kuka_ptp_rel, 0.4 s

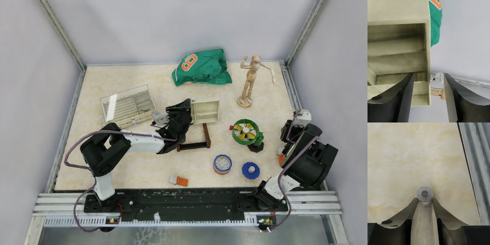R joints -39 90 21 39 -28 -13, 316 -466 35, 89 -12 -44, -14 -99 -2, 18. L joints -53 106 53 33 -52 -107, 384 -14 149, 97 1 -22, 22 2 97, 39. Camera -165 -23 952, 50 2 -87, 0 -100 -3

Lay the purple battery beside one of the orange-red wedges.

R: PTP_REL {A1 0.00, A2 0.00, A3 0.00, A4 0.11, A5 0.00, A6 0.00}
R: GRIP(27.7)
L: GRIP(40.3)
